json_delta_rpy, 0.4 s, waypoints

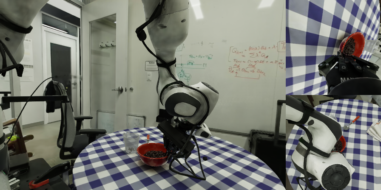R 550 -76 57, 4 46 -89, 5 89 46, 6. Camera 19 -385 374, 76 65 -9, 65 -76 2

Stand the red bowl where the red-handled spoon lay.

{"arm": {"position": {"x": 5.2, "y": -81.5, "z": 19.4}, "rotation": {"roll": 0.7, "pitch": 0.9, "yaw": 0.9}, "grip": 0.00}}
